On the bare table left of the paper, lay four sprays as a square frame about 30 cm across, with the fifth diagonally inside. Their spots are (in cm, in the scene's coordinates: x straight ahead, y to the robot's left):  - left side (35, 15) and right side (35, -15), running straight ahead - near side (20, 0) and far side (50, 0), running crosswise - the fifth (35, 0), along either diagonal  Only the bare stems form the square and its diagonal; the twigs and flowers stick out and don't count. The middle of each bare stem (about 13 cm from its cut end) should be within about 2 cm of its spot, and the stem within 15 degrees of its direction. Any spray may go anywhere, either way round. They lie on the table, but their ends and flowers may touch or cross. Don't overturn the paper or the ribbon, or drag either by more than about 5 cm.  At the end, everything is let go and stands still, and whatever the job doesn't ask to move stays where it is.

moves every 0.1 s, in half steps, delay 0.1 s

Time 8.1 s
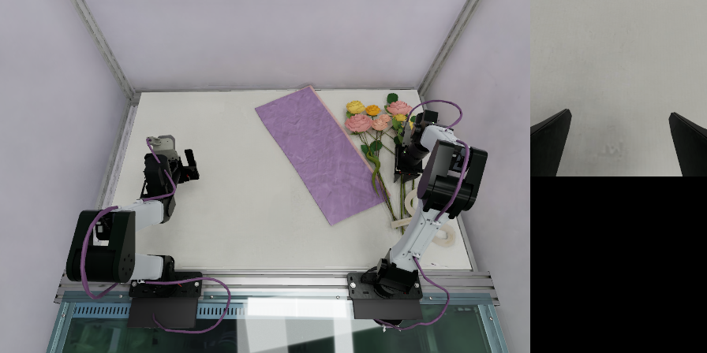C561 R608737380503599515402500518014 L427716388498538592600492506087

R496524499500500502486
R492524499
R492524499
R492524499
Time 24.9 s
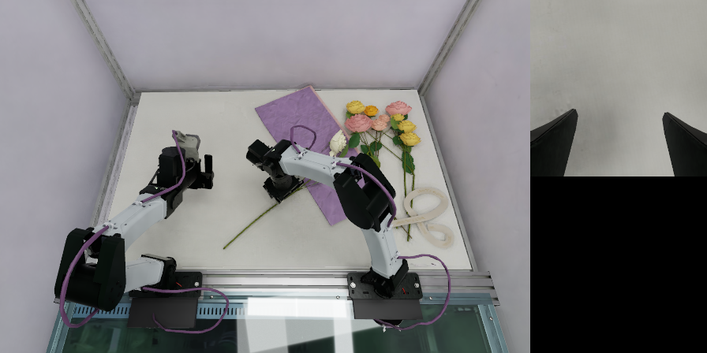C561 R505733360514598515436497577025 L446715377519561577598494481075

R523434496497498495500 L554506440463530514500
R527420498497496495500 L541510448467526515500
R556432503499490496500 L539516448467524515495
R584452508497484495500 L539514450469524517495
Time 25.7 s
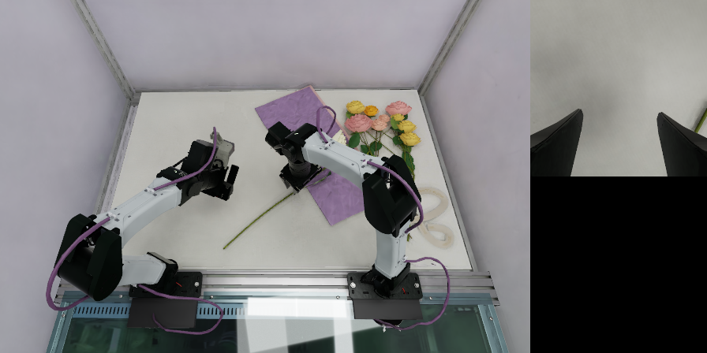C561 R519718362514598515432498573025 L464716364528581552590496457066

R569510509498476498500 L522506465479516517500
R569506513498476500500 L520504465481516517493
R573508514498474502500 L523504461481516517493
R589510513498472502500 L533502461479520519495
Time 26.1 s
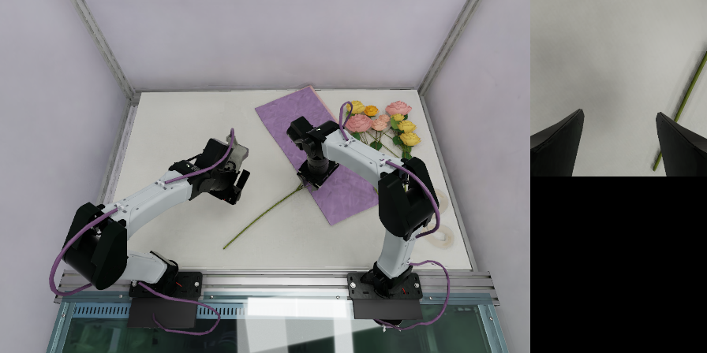C561 R531718364514598516426500567025 L470716359528587541586497449063

R571508510498478502500 L523502469483516515500
R565506509497476504500 L519502469483514517500
R563508510497474504500 L518502464481514519500
R580512509495472503500 L529500462478518523500
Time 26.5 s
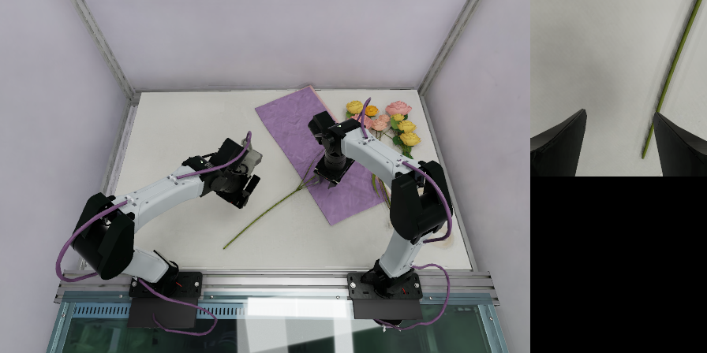C561 R544717366513598517421500562025 L476716355527591533581497441060

R566510507495478503500 L521500469483516519500
R565508509497476504500 L516502466482514521492
R565508509497472506500 L514504462482514523492
R580510509497470506500 L523502459482518525494
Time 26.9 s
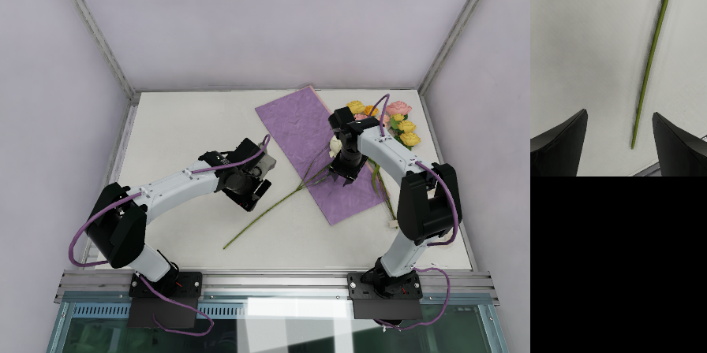C561 R556717368512598516416501555025 L482716351523595523575498434053

R564510506497478506500 L516502466485514520500
R562510508499474506500 L507518469487512520500
R562510508499472506500 L501532472487508520500
R577510513499470506500 L508546473487510520500
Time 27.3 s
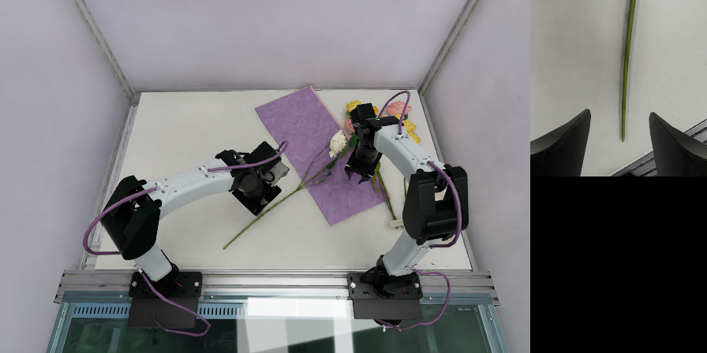C561 R567717370511598516412502548025 L487718346518597516570499428053

R563510508499478506500 L506536479489508516500
R563510510499474504500 L500530486494506513500
R563508514499472506500 L496524497499502508500
R576508521501470506500 L496532499
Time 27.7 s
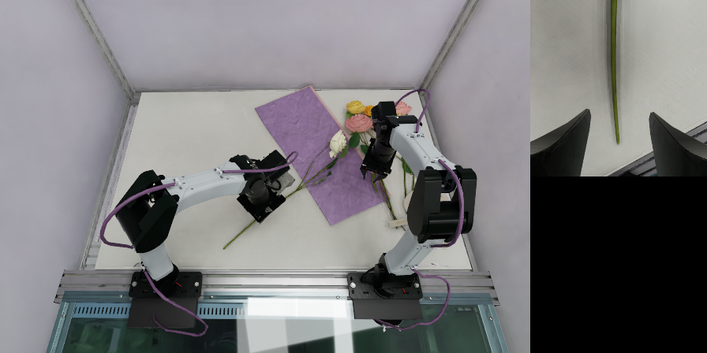C561 R577717371510598516410502543025 L489724343514598511566499425053

R564508521501478506500 L494530501
R563510526501476506500 L488526498497500506500
R565514527501472506500 L483520495497500508500
R578514529499470506500 L483516493497500508500
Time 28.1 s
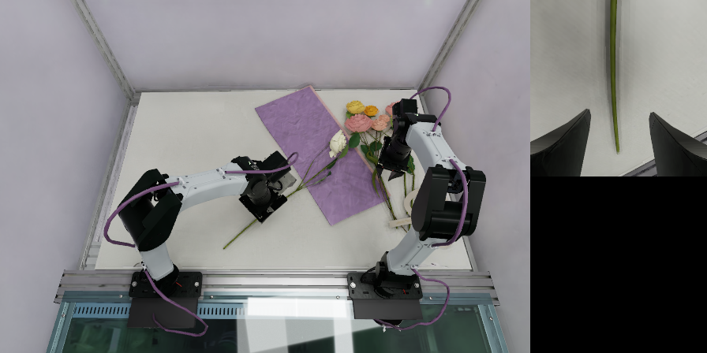C561 R589716373508598517406501535025 L490726344515598512566499425053

R563514523499476506500 L483516491496500510500
R565518523499476506500 L481514491496500510500
R565522521499472506500 L481514491496500510500
R573526522499472508500 L481514491496500510500
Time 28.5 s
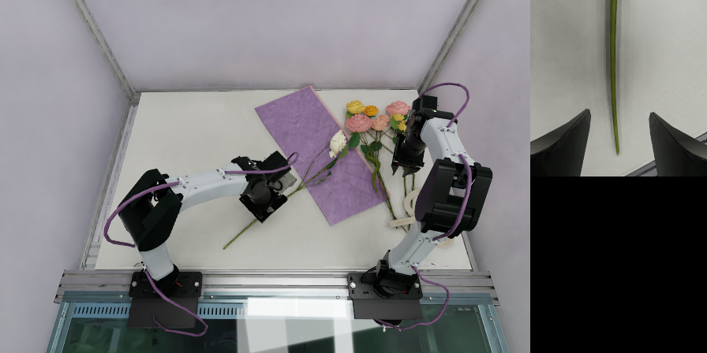C561 R599716375507598517404502529025 L490726344515598512566499425053

R560524516499478508500 L481514491496500510500
R544538513499480506500 L481514491496500510500
R526546512499480508500 L481514491496500510500
R520552515501482508500 L481514491496500510500
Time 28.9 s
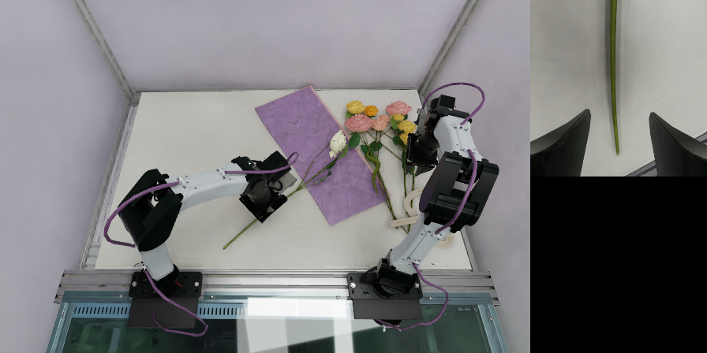C561 R609718376506598516403503523025 L490726344515598512566499425053

R521556518501486508500 L481514491496500510500
R520548515503490507500 L485512493497500508500
R512546514503492507500 L489506494497500506500
R506544511503492507500 L493502495
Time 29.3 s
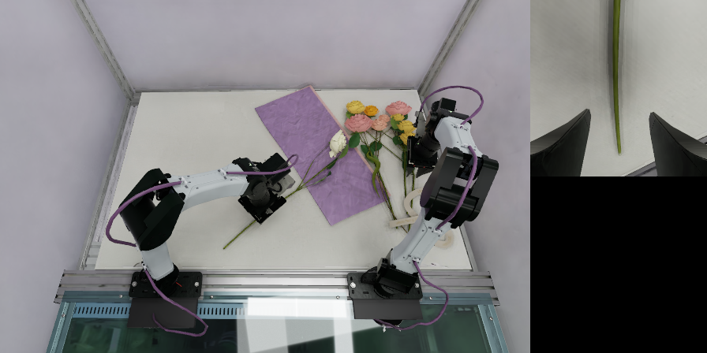C561 R612722377505599516402502518025 L489727344512599512566500425053

R503548509503494509500 L495498495
R499552504501494508500 L495498495
R498554500499496508500 L495498495
R498554500499496508500 L494498497
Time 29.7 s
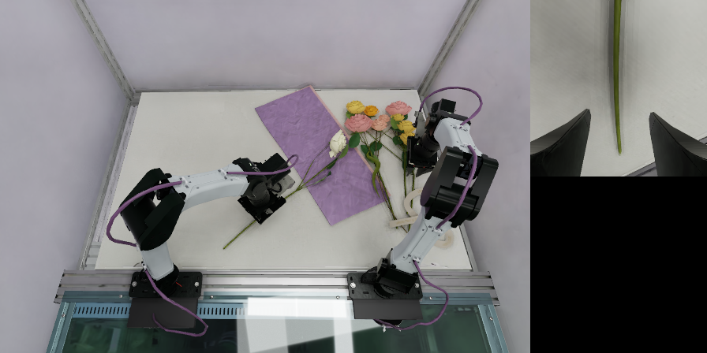C561 R613724378505598517401503517025 L489728344512599512566501425053

R500546502499496508500 L494498497
R500540502499496508500 L494498497
R500536500499496508500 L496498497
R498534500501496508500 L496498497
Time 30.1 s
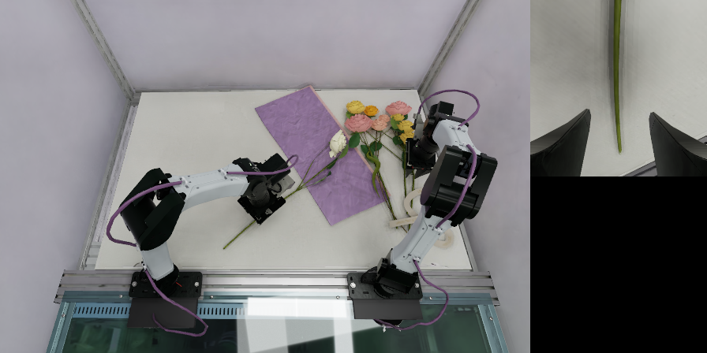C561 R613726378505598517401502517025 L488728344512599511566501425053

R498532500501496508500 L496498497
R498532498499496508500 L498498498
R498532498499496508500 L498498498
R498532498499496508500 L496498497
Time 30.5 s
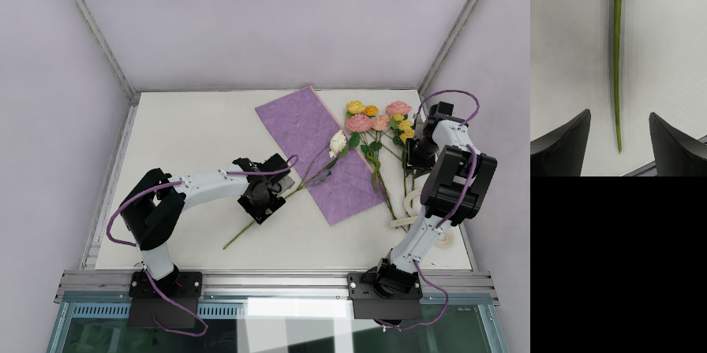C561 R613726379505598517401503517025 L488728344512599511566501425053

R498530498499496508500 L496498497
R498530498499496508500 L496498497
R498530498499496508500 L498498498
R498530498499496508500 L498498498
R498532498499496508500
R498528498499498508500
R496522497499498506500
R498512502
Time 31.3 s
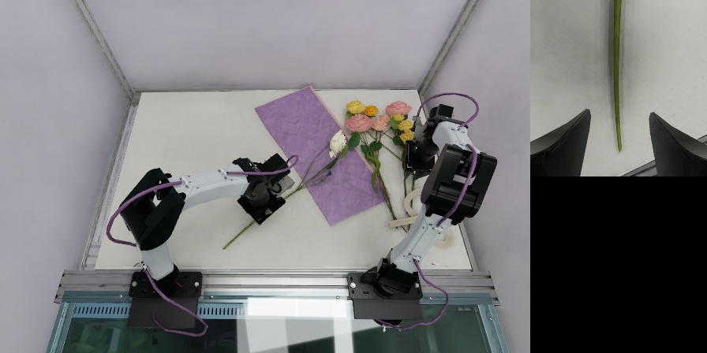C561 R613729378503599516401501516025 L488728343511599511566501425053

R498510502
R498508502
R498508500
R498508500
R498508500
R498508500
R498508500
R498508500
R498508500
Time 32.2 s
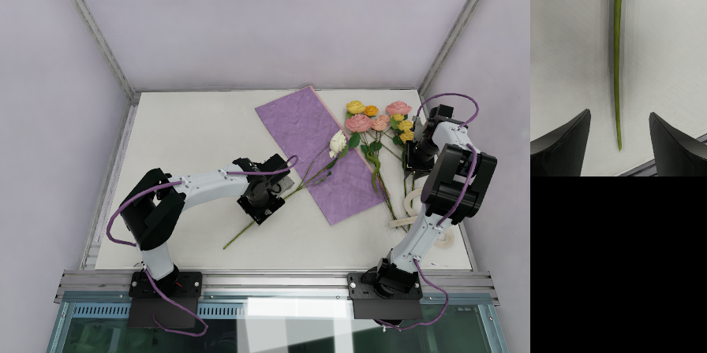C561 R613729379503598517401500515025 L488728343511599511566501425053

R498508498
R498506498
hold
hold
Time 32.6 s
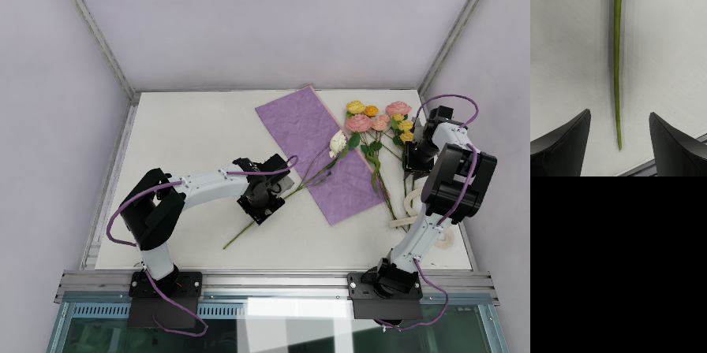C561 R612730378502599517401499515025 L488728343511599511566501425053

hold
R498510500 L514512510500502498474
R498520498 L527526519500506498474
R498532498 L531542521500506498481
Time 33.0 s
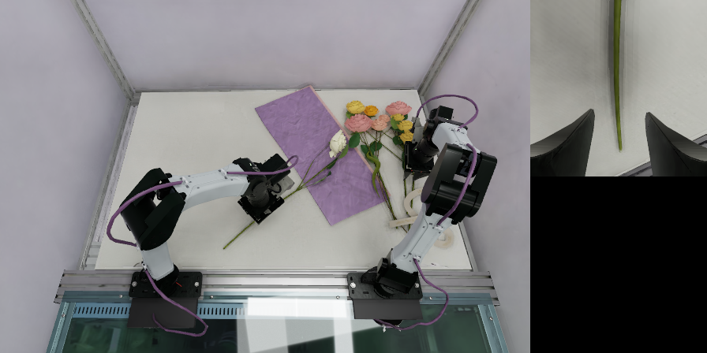C561 R612731378502599517401499515025 L488729344510599510566501425028

R498538500 L529550519501506496500
R499536504 L522546514503504494500
R501530506 L518540511503502492500
R501522508 L513538506503500492500
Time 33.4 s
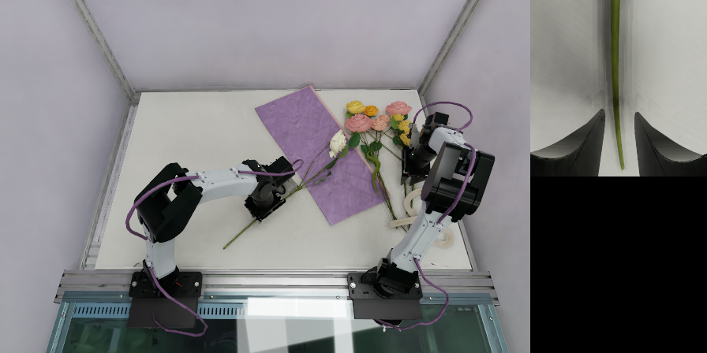C561 R612736377501599515401499515025 L491735346509599509564501423027

R501518508 L506540501
R501520508 L501538496
R501524508 L499532496
R501524508502500500474 L499530496500500498473
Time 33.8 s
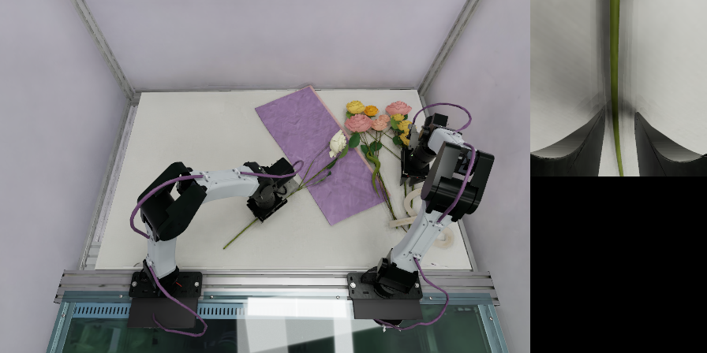C561 R612737377501599515401499515025 L492737347511599511564501423027

R501524508502500500474 L499530496500500498473
R497522508502500502484 L496530497500500500483
R493518505 L492530499
R493518505 L492530501
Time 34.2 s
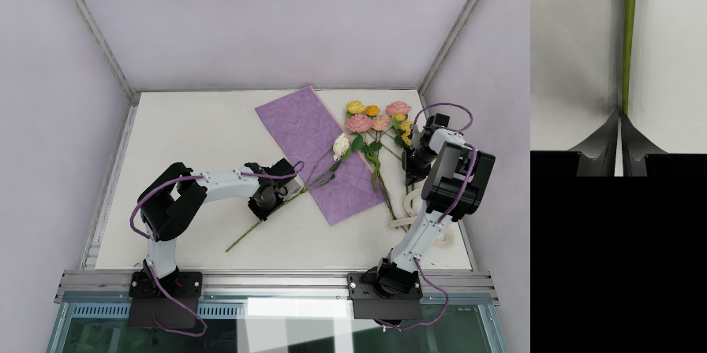C561 R613737377503599516401500516004 L493737346513599509564499423004

R493518505 L492530501
R493514505 L492526501
R493512505 L492524501
R493500505508500501497 L492502501
R495486507516500501497 L492480501
R486478514520500499497 L490450500
R474470522524500500497 L488422502
R469466531524500500497 L491402507
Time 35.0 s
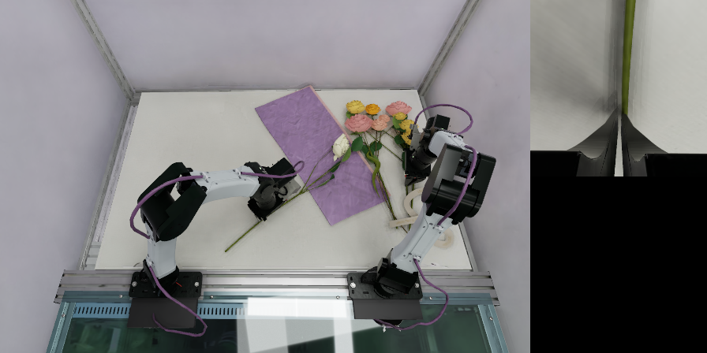C561 R613737377503598520401500515004 L492736345511599508563499423004

R461432538522500500497 L462388522505496497497
R452400547520500499497 L431386535505496497497
R445382542518504499497 L404414543504494499497
R444370531514508498497 L398444544
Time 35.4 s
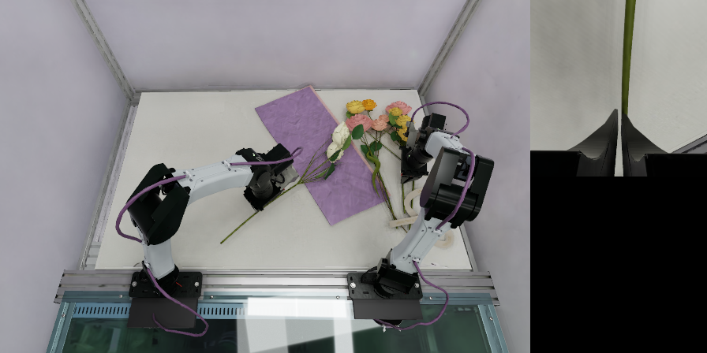C561 R608733379502597525401499513004 L488723349512599510565500424004

R443374513511510498497 L403470537500500500497
R460408499504510499497 L434486520
R445436487500514498497 L433494515
R434456481498518498497 L431494513496504497497
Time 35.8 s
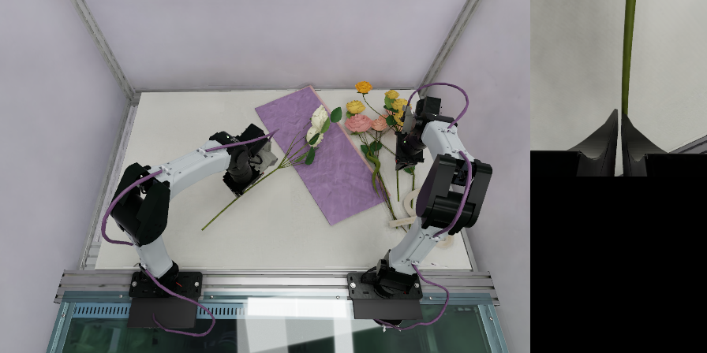C561 R600720382502596529401497514004 L475718358510599512567502426004

R415462476498520498497 L418494521
R432464481503516496497 L433492515
R435468473501520496497 L435490516501502496497
R437474474501522496497 L437492514
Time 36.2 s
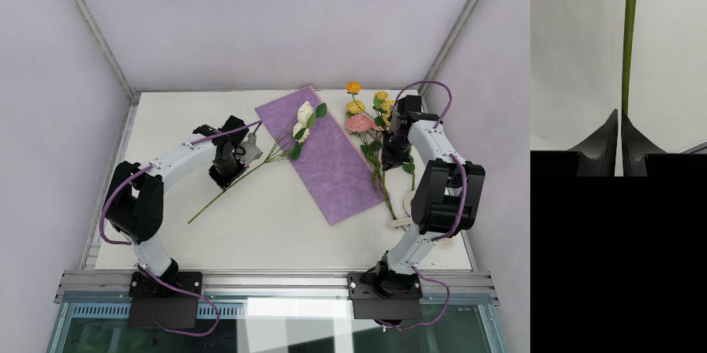C561 R588717380502596527402497518004 L463719364509599511568502427004

R424478469499524496497 L424492520499502496497
R437478475501520496497 L437492514
R437476475501522496497 L437492516
R439476476501524494497 L441492517499504494497
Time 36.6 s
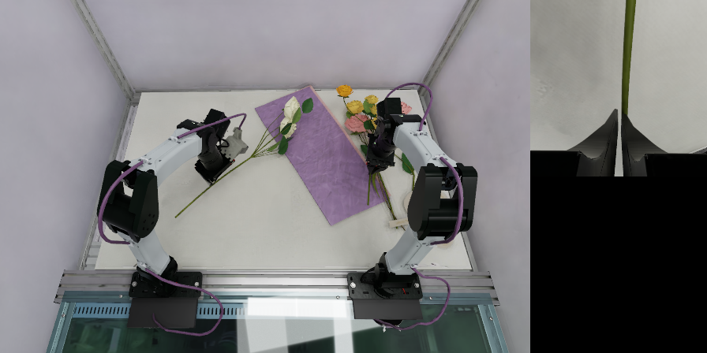C561 R577718377502597524402497522004 L454718368508599511569502428004

R426476472501524494497 L431492527499502494497
R439478474501520496497 L443492523
R442478472501522496497 L445492527
R444478473501524496497 L446498530499504494497
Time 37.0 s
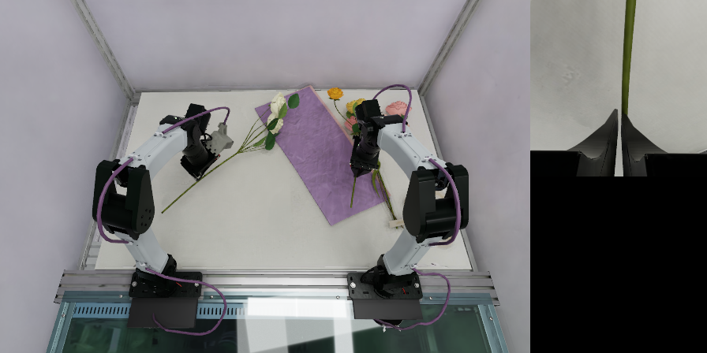C561 R565717374503598522404497528004 L442717372508599512570503429004

R430478470501526494497 L433502536499502494497
R441478476503518494497 L445502527
R441476478503522494497 L451520524
R442476482503524494497 L459536526499504494497
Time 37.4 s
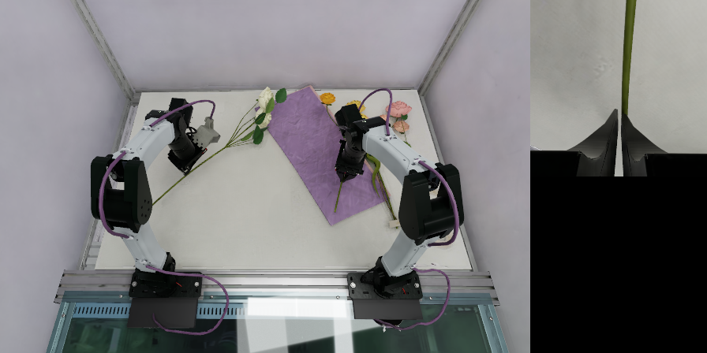C561 R554717370504598519406498533004 L432718377508599512571502430004

R436476483503524494497 L455548529499502494497
R431476487503520496497 L463556528501500494497
R446480493503520496497 L478552525505500495497
R462484496503520494497 L497546520507504493497
